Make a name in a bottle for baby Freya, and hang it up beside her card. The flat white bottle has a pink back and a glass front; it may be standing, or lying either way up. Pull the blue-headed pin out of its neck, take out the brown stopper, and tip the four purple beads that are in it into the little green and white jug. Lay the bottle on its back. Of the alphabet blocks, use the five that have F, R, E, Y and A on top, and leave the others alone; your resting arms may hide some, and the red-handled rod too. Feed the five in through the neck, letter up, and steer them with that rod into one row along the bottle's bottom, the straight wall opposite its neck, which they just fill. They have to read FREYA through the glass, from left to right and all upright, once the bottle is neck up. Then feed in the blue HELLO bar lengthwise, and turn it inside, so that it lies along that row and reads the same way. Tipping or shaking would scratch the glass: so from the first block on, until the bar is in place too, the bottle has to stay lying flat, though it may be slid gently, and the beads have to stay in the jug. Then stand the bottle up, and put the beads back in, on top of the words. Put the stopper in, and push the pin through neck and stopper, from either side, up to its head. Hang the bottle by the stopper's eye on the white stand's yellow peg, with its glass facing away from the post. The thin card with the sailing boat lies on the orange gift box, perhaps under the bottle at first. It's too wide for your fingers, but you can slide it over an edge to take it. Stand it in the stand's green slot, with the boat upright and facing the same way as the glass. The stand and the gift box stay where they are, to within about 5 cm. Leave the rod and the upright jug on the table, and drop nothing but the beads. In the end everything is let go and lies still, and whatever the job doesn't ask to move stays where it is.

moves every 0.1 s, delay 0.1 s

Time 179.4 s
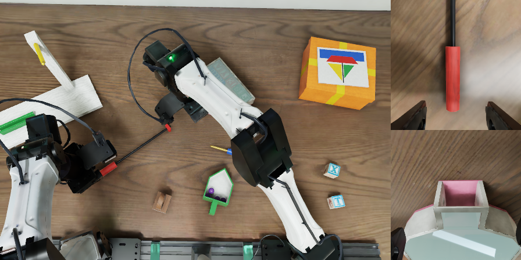C571 R506709342520598510437505578090 L441709293521597509558495419049

L500498501
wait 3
R501501500
R502500499501500500500
R503509500
R504515500501500501500
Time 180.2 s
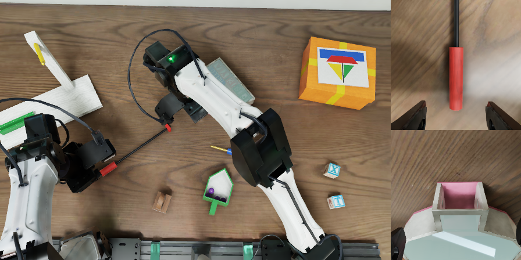C571 R506711342520598510437504578090 L441709293521597510558496419049

R505521500500500500500
R507525500
R505517503
R505509504500500500500
R504504505
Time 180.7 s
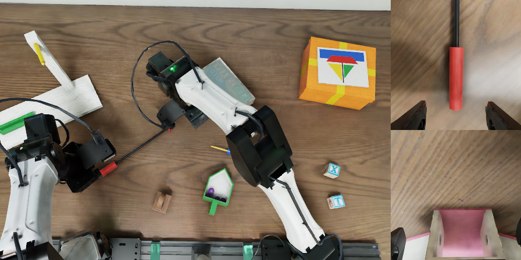C571 R506719342519598512437503578090 L441709293521597510558495419049

R505504503
R505504501
R505504501
R505504501
R505504501
R504504501499501499460
R503503500499501499460
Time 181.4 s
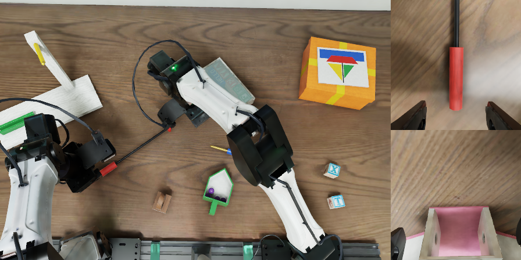C571 R507719343518598512437502578070 L441709293521597510558495419049

R501503500499500499460
R501503500499500500460
R500503500500500500460
R501503500499500499460
R501503499499500499460
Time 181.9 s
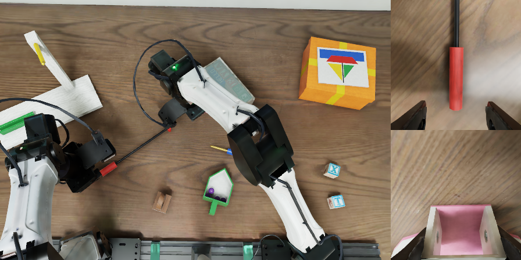C571 R507719343518598512437502578049 L441709293521597510558495419049

R500503500
R499503501
R499503501
R499503501
R500502500
R500502500
R500502500
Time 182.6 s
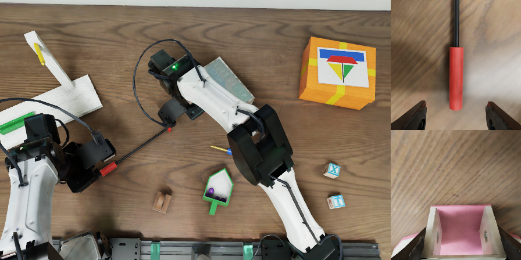C571 R507719343518598512438502578049 L441709293521597510558495419049

R500502500
R500502499
R501502499
R501502499
R501502499
R501502499
R495492496495498507490 L517495494503515494526
R489481492491497513490 L535490488506530487526
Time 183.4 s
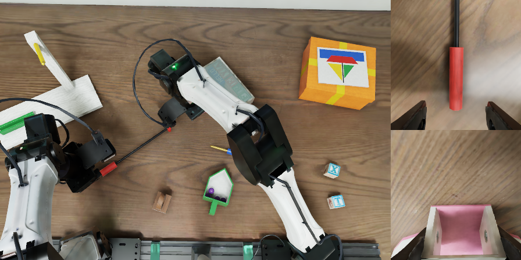C571 R507719344518598512438502578049 L442709293522597509557495418062

R490471494488497519490 L546486483507540483513
R492463496486499523490 L550485481509543481500
R495465498485506525490 L550486480508542479500
R498468501485513524490 L550486480507541478500
R499460503489523523490 L549487481506539479500
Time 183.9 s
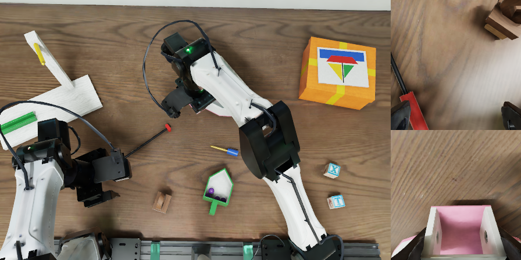C571 R507712345498600496440502580049 L459703283546589495510489401075

R499453505493530522490 L547488482505536480500
R499455504495537520490 L542497481502529484500
R498454503495540520490 L538507478499524487500
R499448502496543520490 L528509484501515492500
R499443502497543520490 L519510489502508495500
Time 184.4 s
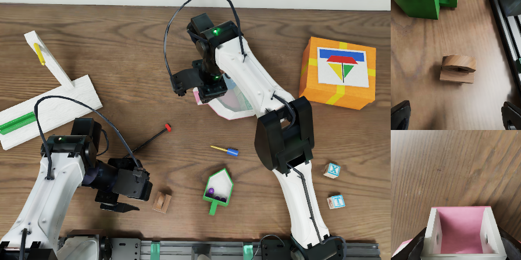C571 R511707348477597493474501597049 L475702276556580478470495405075

R501440503499543520490 L510506493501503497500
R502437504502543520490 L505505492
R505435505505543519490 L503505492497500499500
R507433506508544518490 L502506492497501499500
R509433508511544518490 L502505493497501499500
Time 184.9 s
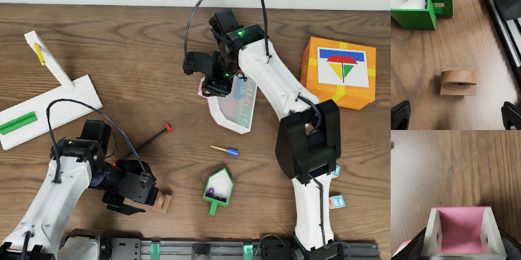C571 R514701351461592509526501597049 L477702276557580479467498406075

R512434509513544517490 L502505493497501499500
R512438506514543516490 L502504494
R511441505515542516490 L501503496
R512443505517542515490 L500502498
R514444505518542515490 L500502499
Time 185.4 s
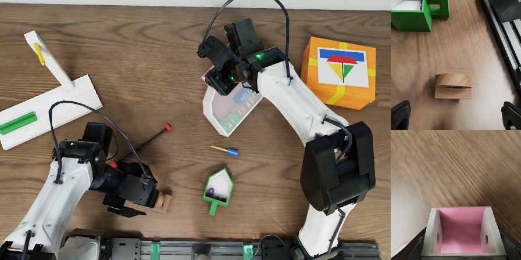C571 R519693355461581543570496571049 L477703274557579477467497406075

R514444505521542514490
R515443505523541514490
R517443505525541512490
R520443505527542511490
R521450505528542509490
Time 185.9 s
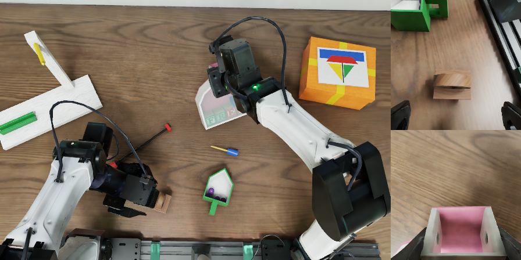C571 R522690357482567572594492532049 L478703274557578477467496406075

R522457505529541507490
R523457503530541505490
R525460502530542503490
R522463505529541503490
R521464506529541503490
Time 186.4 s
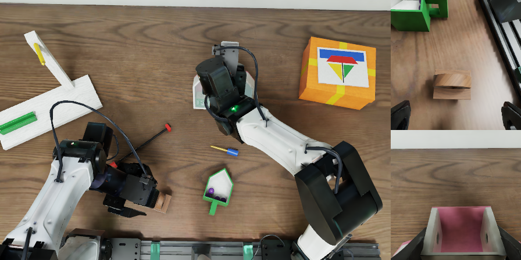C571 R525687359516543589599490487049 L478703274557578476467496406075

R519473510524536501490
R517482512520531498490
R513485508515522499490
R508487503511514499490
R507493496506508498490
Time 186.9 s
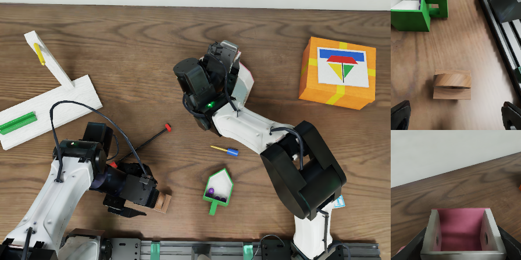C571 R528688365544526586590495456049 L478703274557578476467496406075

R507499493503505497490
R506499492502504497490
R506499492502503497490
R505499493501503498490
R506500493501503498490
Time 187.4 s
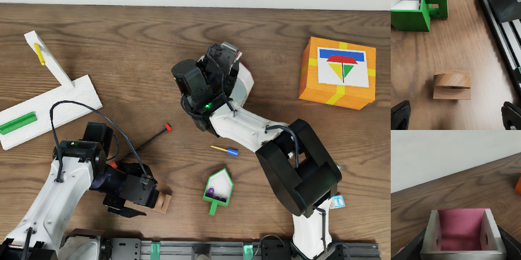C571 R528687365546523586589495454049 L477703274557578476467496406075

R506499493501503498490
R506499493500503498490
R505499494500502498490
R504499495
R504499496
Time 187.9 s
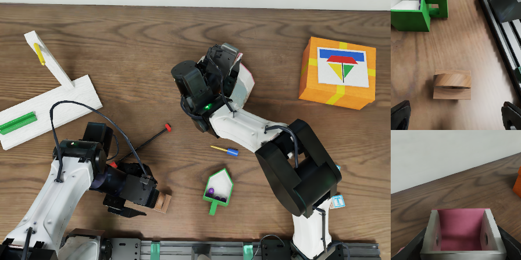C571 R528687364548522585588495452049 L477703274557578476467496406075

R503500497
R502499498
R502499498
hold
hold
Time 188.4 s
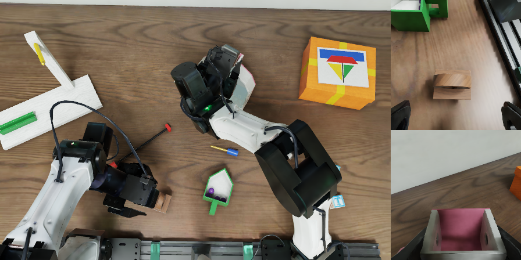C571 R529687363549521585587495451049 L477703274557578476467496406075

hold
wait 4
R499498501
R499498501
R499498501500499500540
R499498501500500500540
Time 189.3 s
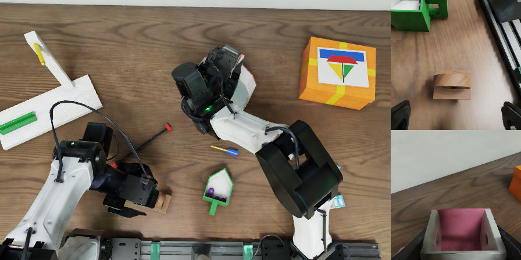C571 R529688363549522585587493452056 L478703274557578476467496406075

R498497502501500501540
R496492504504500504510
R496491504505501505500
R497492504505501504500
R497492503504501504500
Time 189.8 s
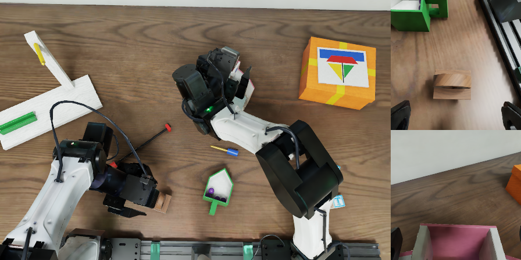C571 R530689362548523584588490453096 L478703274557578476467496406075

R498493503503501503500
R498483501504501504500
R498473499504502504500
R497467494504502503500
R496460490505502503500
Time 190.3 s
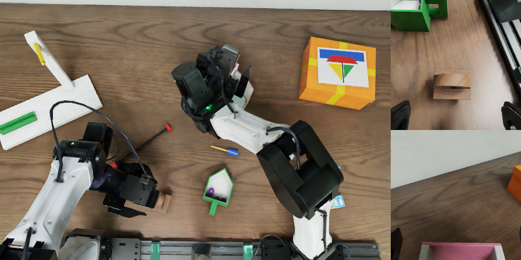C571 R529686362549524584587492452096 L478703274557578476467496406075

R490455487502499501500
R484454484499496499500
R481466478492488492500
R482479472486483487500
R487495467478477478500
